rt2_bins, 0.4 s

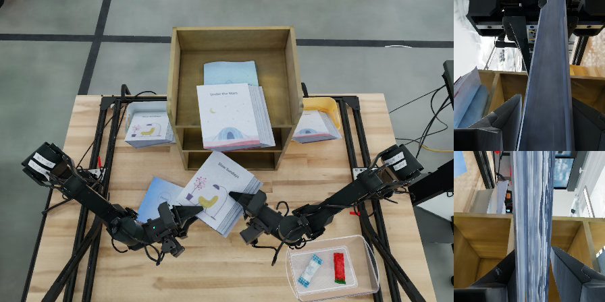R -69 -2 212, 58 82 -6, 2 6 100, 22. L -108 89 211, 39 -92 4, -2 -5 -100, 31. Camera -304 10 1029, 41 1 -91, 0 -100 -1

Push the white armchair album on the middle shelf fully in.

0 123 120 129 129 130 128 79 128 128 128 127 128 128 255
